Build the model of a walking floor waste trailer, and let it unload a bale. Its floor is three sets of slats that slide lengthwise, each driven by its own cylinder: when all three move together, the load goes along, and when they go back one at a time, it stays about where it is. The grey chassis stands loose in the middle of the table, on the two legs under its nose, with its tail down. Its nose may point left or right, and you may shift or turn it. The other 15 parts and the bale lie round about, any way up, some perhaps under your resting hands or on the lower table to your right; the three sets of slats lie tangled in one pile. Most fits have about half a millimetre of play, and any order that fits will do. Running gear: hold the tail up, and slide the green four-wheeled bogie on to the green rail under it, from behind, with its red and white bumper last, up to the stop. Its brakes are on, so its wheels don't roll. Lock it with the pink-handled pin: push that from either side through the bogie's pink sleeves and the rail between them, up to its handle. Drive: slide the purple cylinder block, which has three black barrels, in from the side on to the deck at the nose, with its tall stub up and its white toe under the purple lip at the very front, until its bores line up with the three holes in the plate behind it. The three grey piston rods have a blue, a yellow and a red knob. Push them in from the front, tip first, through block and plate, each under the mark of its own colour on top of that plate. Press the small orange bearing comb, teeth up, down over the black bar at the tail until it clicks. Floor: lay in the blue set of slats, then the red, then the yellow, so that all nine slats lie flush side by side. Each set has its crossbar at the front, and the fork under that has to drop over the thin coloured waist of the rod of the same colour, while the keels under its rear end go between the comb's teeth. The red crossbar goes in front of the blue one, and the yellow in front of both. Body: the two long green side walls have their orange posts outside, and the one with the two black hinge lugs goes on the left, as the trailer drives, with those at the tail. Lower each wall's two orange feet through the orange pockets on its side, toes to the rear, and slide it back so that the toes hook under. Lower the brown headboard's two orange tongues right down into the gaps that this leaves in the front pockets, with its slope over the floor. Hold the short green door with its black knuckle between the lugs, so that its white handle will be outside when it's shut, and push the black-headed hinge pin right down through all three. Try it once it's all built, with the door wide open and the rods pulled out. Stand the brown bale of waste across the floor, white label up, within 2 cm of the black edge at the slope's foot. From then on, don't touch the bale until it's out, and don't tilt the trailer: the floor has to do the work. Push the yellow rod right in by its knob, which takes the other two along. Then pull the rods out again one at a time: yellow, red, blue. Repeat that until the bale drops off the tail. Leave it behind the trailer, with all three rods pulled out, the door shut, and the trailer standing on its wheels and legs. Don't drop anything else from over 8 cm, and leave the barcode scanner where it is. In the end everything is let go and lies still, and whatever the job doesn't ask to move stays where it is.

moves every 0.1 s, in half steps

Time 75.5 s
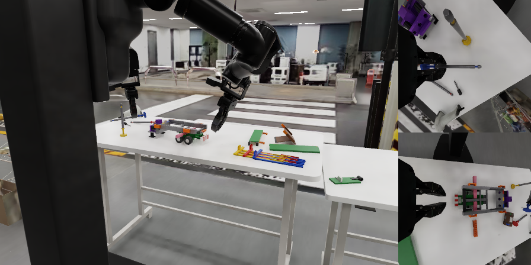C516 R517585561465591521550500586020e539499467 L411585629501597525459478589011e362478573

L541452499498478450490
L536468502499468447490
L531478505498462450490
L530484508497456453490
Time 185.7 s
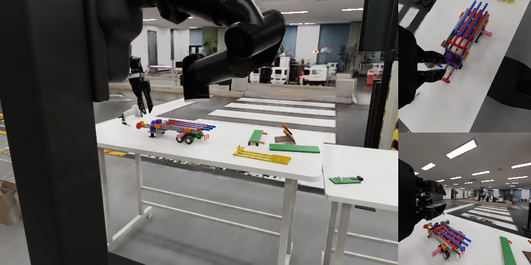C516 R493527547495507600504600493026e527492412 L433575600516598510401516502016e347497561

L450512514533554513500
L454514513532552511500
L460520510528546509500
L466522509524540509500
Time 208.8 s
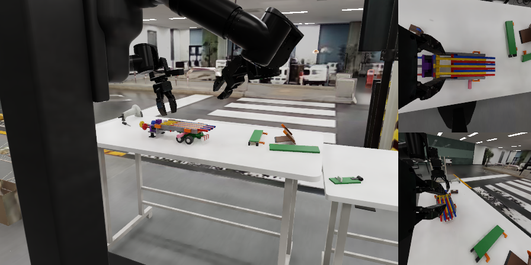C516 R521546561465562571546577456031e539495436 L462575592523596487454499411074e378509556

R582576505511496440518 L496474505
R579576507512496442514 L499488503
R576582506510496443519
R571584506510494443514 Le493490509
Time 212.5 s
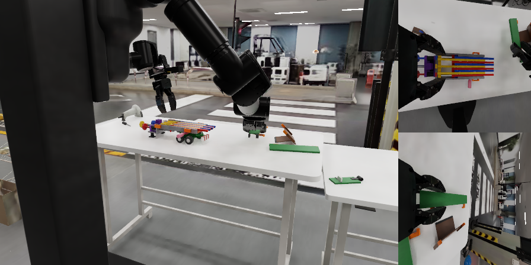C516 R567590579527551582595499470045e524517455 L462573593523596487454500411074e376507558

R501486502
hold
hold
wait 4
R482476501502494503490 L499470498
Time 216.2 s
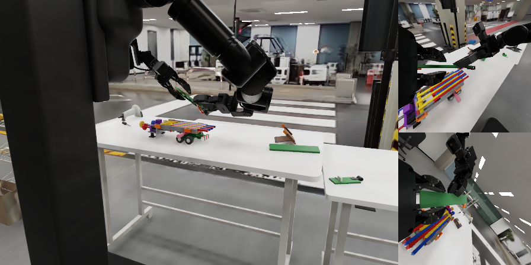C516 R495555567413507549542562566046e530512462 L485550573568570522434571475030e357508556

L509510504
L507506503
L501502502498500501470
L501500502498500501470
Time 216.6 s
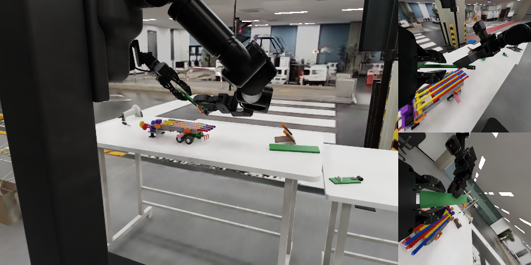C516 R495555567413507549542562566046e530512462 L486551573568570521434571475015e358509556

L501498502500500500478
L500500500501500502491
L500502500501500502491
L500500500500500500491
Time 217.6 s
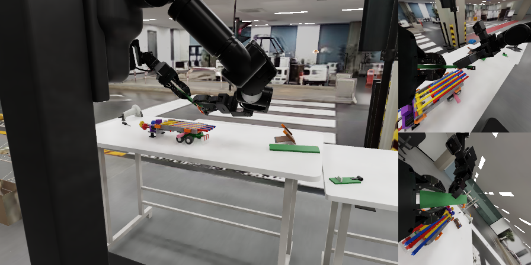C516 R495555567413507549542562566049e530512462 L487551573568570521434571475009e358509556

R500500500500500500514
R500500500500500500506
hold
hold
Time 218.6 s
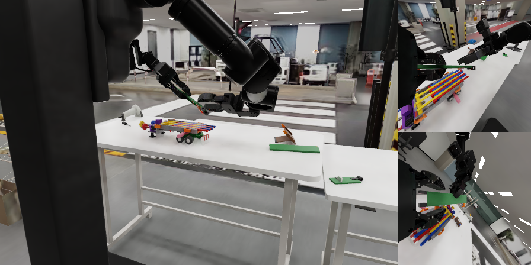C516 R501554564413507549542562566059e532510460 L487551573568570521434571475009e358509556

R525500483
R531500482
R526500485
R515500491
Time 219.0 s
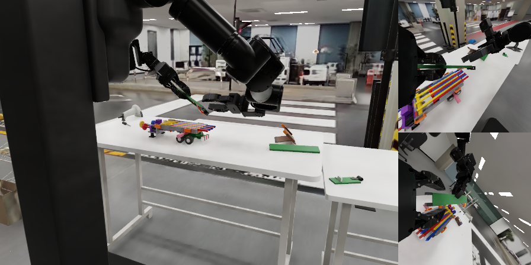C516 R506554561413507549542562566059e533509460 L487551573568570521434571475009e358509556

R512502493
R511500491
R514500492
R514500492
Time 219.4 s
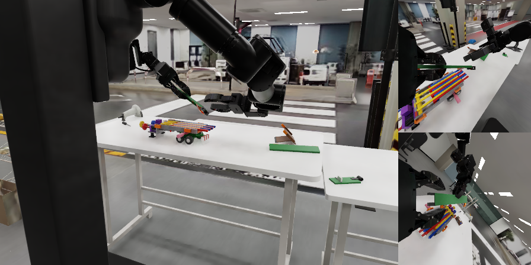C516 R508554559413507549542562566059e533508459 L487551573568570521434571475009e358509556

R514500492
R512500493
R507500496
hold
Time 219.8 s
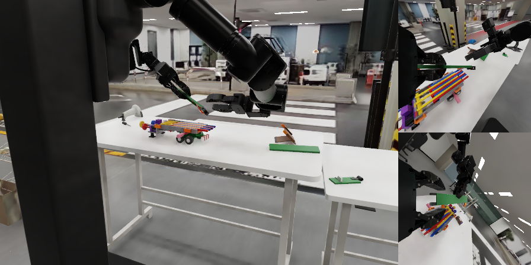C516 R510554558413507549542562566059e534508459 L487551573568570521434571475009e358509556

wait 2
L485498502492496502491
L467496503484492505491
L464504510471484510491
L470518513459480513491
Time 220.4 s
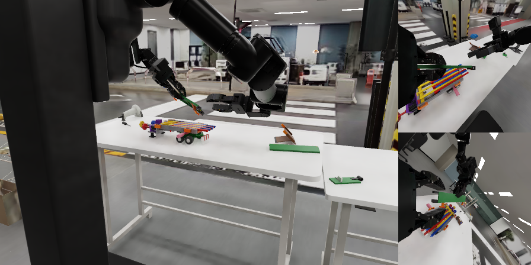C516 R510554558413507549542562566059e534508459 L481552573562577514433562459009e357508556

L476522519454476513491
L472526524454472516491
L474526515454470516491
L474526511454470516491
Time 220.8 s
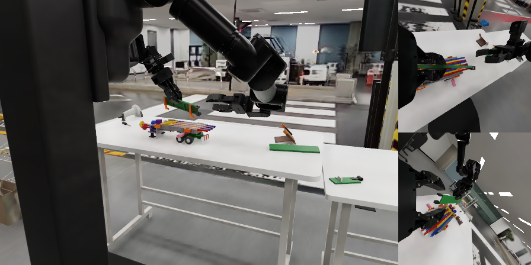C516 R510554558413507549542562566059e534508459 L475558576552585497438535430009e361509556

L476524503455472515491
L478522502457472514491
L484524496462476511491
L487528494467478511491
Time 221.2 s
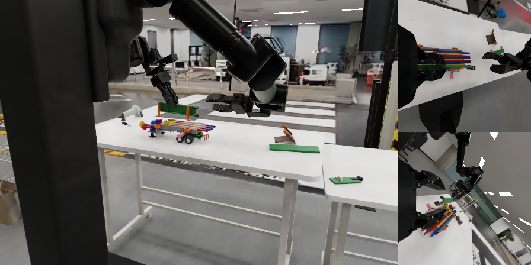C516 R510554558413507549542562566059e534508459 L471562575546587481450507413009e366511555

L490536495479488508491
L495540499492496502491
L497526499
L500510496
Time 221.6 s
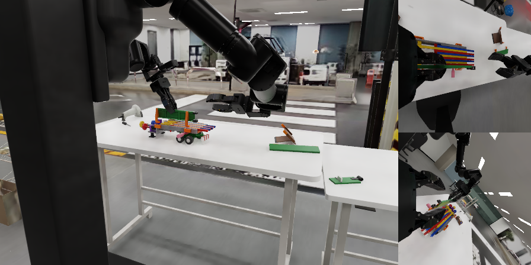C516 R510554558413507549542562566059e534508459 L469568575545586477454500411009e367513553

hold
hold
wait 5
L500502500
L500504500
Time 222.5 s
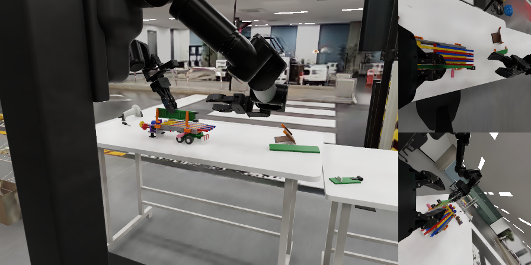C516 R510554558413507549542562566059e534508459 L470568575545586477453500411009e367513553

L500506500
L500508500
L499508498
L497508499
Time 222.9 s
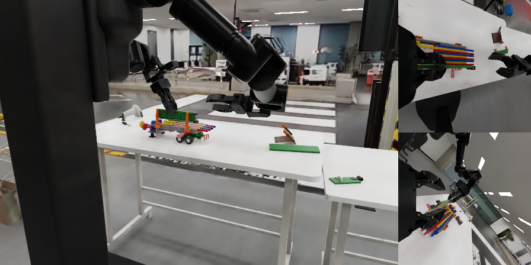C516 R510554558413507549542562566059e534508459 L470569575545586477454500411009e367513553

L498508501
L498510501
L500510500
L499508498
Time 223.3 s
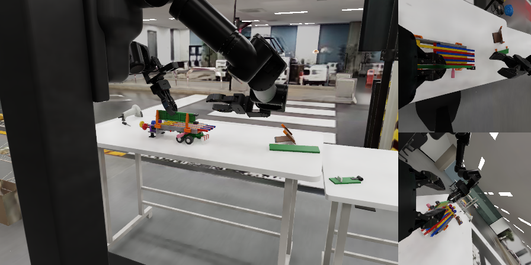C516 R510554558413507549542562566059e534508459 L470571575545586477454500411009e367513553

L499510498
L498514501
L498516501
L498516501
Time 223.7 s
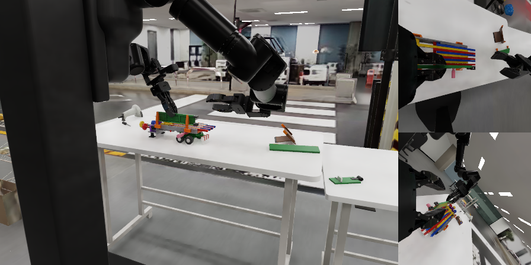C516 R510554558413507549542562566059e534508459 L470573575545586476453500411009e367514552

L500516500
L500516500
L500514500
L498510501
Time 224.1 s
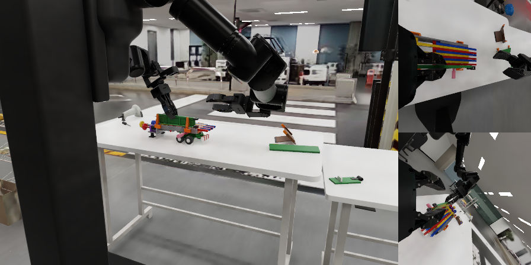C516 R510554558413507549542562566059e534508459 L470576575545586476454500411009e367514551

L498510501
L498510501
L498510501
L500510500
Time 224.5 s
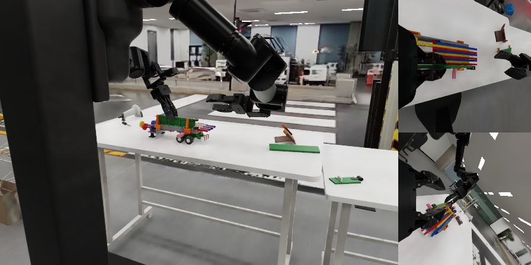C516 R510554558413507549542562566059e534508459 L470577575545586476453500412009e367515551

L500508500
L500500500
hold
hold
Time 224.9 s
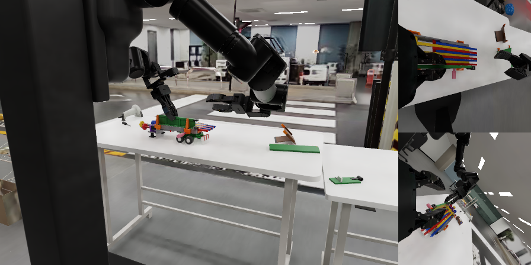C516 R510554558413507549542562566059e534508459 L470577575545586476454500411009e368515551

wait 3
L499504498
L502504496
L505502497
L507502496
L507502496
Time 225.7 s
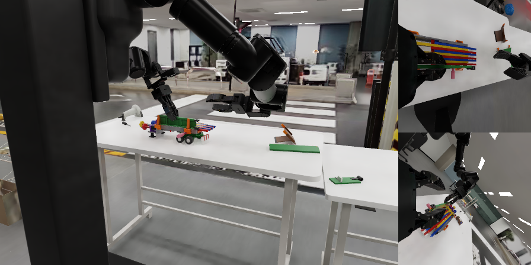C516 R510554558413507549542562566059e534508459 L471577574545586477453500411009e368515551

L507502496
L507502496
L507502496
L507502496
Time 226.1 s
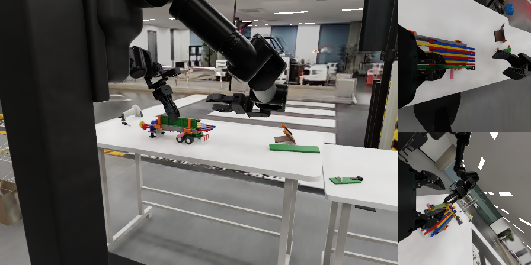C516 R510554558413507549542562566059e534508459 L472577573545586477454500411009e369515551

L505502497
L500500500
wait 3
L500500500500500500521
L500500500500500500521
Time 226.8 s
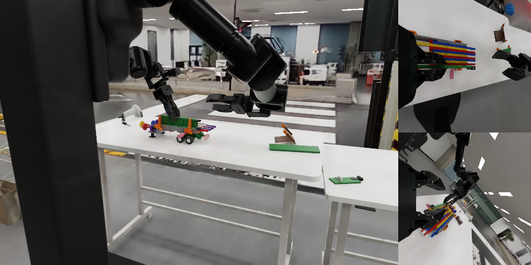C516 R510554558413507549542562566059e534508459 L473577573545586477454500411016e370515551

L500500500500500500519
L500500500500500500508
hold
hold
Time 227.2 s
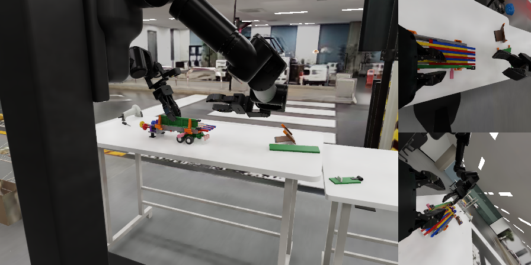C516 R510554558413507549542562566059e534508459 L473577573545586477454500411029e370515551

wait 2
R523510491499500494500 L493478504
R546518484498498489500 L485458509
R557542482497496467500 L482444513
R552562485497494448500 L482442513
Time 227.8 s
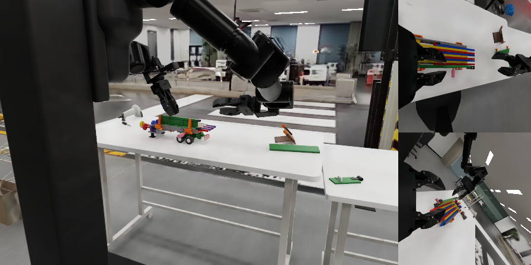C516 R519561555415522547551555566059e536505459 L469569575545586477454500411029e367513553

R555564483496490439500 L485448509
R558562484496488439500 L487456510
R568554485498486438500 L493476504
R574552484498484438500 L498490501
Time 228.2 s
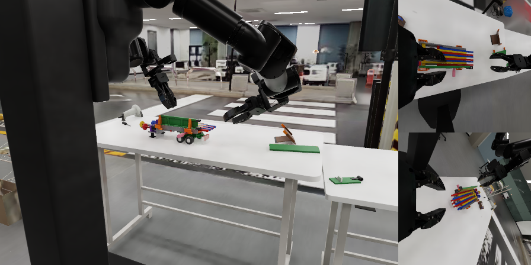C516 R533574551430559539565530570059e540499458 L468563576545586477454501411029e365511555

R583544483496484439500
R586540484496484439500
R592532487497482441505
R595528487497478441505
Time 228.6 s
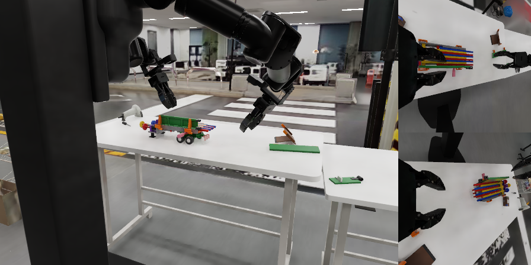C516 R552582547458586530563503577061e543494457 L468563576545586477454500411029e365511555

R602522488495478440505
R602518488496478442500
R603510489494476443500
R602508488491474442500
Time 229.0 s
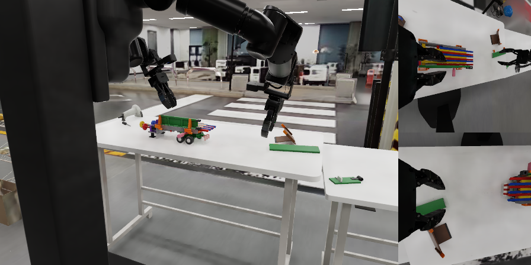C516 R574586544494597522546483587064e545491458 L467563576545586477454500411029e365511555

R597502495490474445500e500502507
R594502493490474448500e498506508
R580504497490478457500
R571508497491480461500
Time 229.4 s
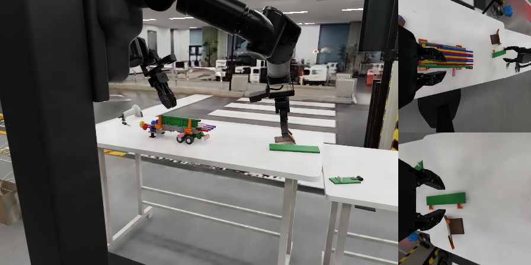C516 R593586542526595516523477595064e544491460 L467563576545586477454500411029e365511555

R546522503495488480500
R529536501499496494500
R519524500
R507508500
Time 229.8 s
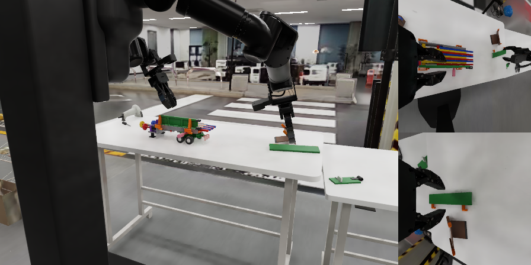C516 R599591542531594516518478596064e543493464 L467563576545586477454500411029e365511555

R500498504
R498498504
R498500504
hold
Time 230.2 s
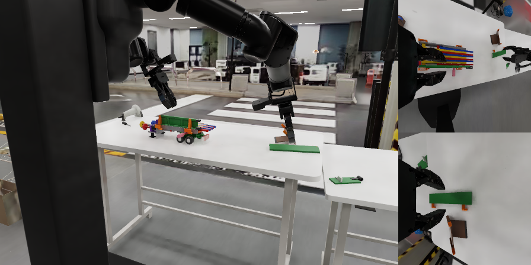C516 R599591543531594516518478596064e543493464 L467563576545586477454500411029e365511555

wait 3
R503520501
R507542500
R508552498
R511546498
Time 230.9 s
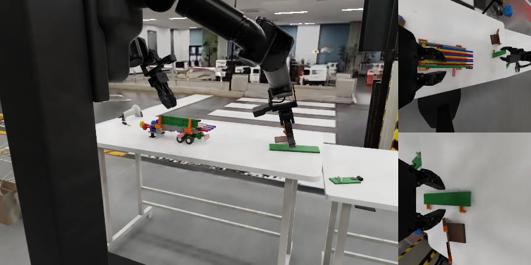C516 R600599543531594517518477596064e541496469 L467563576545586477454500411029e365511555

R511530498
R507518500
R506508499498502501460
R500504500498500501460
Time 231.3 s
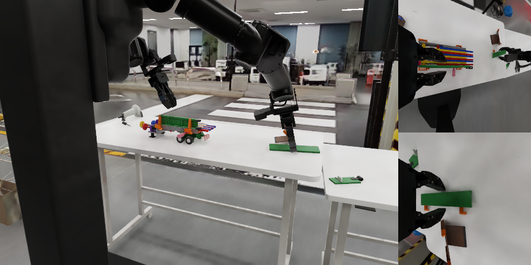C516 R601601544531594516519478596052e539498474 L467563576545586477454500411029e365511555

R497504499500500500460
R496500498500500500460
R496500498498500501460
R498500497499500503460e497502507
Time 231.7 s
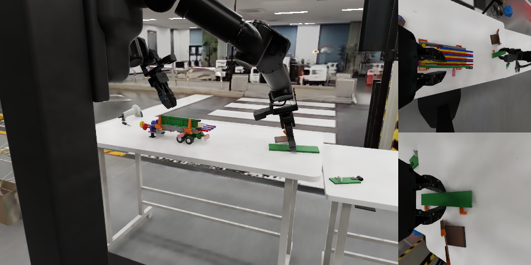C516 R601601544531594516518478596046e539498473 L467563576545586477454500411029e365511555

R499494498
R499490498
R500472500
R502456499
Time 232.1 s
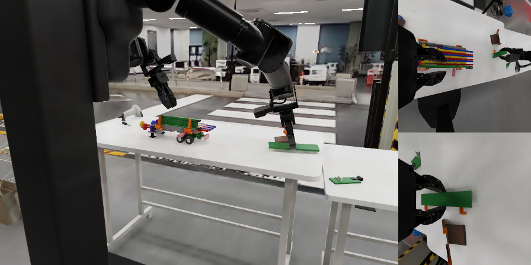C516 R601598543530594515519478596046e540497471 L467563576545586477454500411029e365511555

R503448501
R498450501
R498470501
R498490501
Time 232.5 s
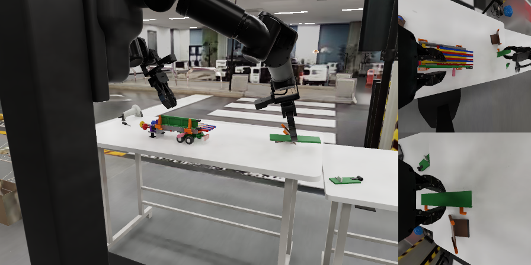C516 R601590543530594516519478596046e543493466 L467563576545586477454500411029e365511555

hold
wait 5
R490472503 L492472507
R479446508 L487444513
R454428528512496512490 L482414529500494493500
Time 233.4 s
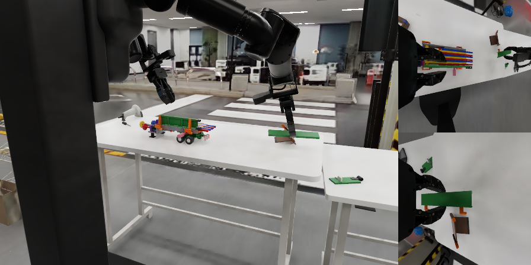C516 R598583544528594517520477595046e544491462 L465555577545586476454500411029e363508557

R428430539520494525490 L480402533498490489500
R417432540523494535490 L473396544499484487500
R409438543526494540490 L475396548499484482500
R406444542528496544490 L471410561497478476500
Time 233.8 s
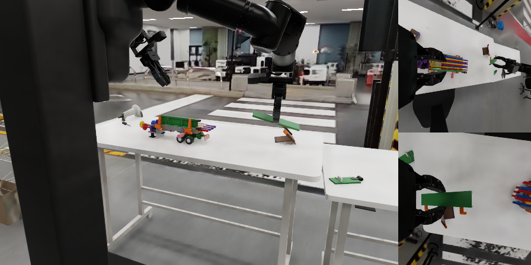C516 R580570553502594534524467591046e547486456 L460535586557580480464502407029e358505558

R406448542528498546490 L470426571495472473500
R404452541527502549490 L495486559494474478500
R404454541528504551490 L524536539497480483500
R402460538527506554490e487530487 L536558509495492491500
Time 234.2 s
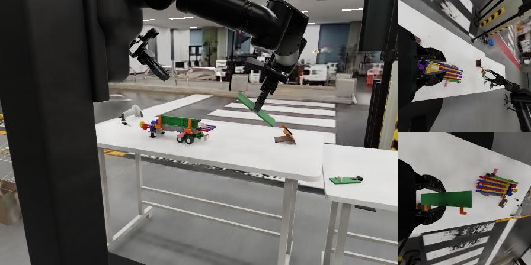C516 R559560562471580552539461583046e546487453 L461533596570571488479504402029e357510554

R400464539527510556490e482540490 L529550499
R400468536525514557490 L519526500
R405470536523514558490 L508514498
R407474535520516560490 L501504502
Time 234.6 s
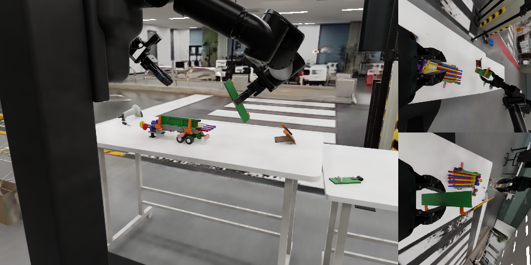C516 R539553570448552568562469572046e542495451 L464538596570570487479503402029e359512552

R413478534517520560490
R418480530513522560490
R419482528511522561490
R426484528508522560490
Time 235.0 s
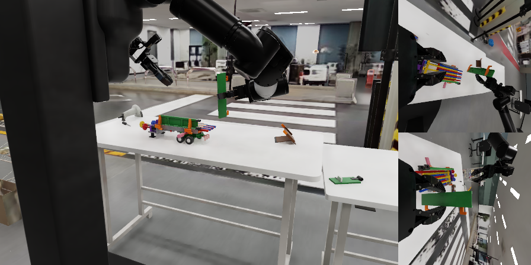C516 R525548576444524579580490559046e536504449 L464538596570570488480503402029e359512552

R430488528505524560490
R437490526501524560490
R437492524499524561490e440554485
R442492523495524559490e439552483
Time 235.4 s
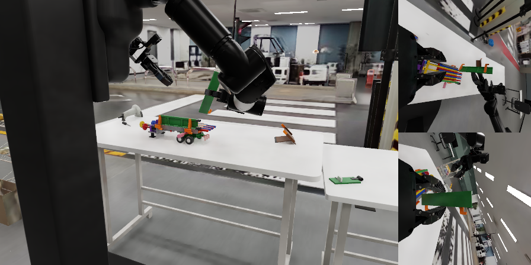C516 R511546582456499590585531542046e525515447 L464538596570570488480503402029e359512552

R443494522492526561490
R448494522489524560490
R445498521488522561490
R447498520485522560490
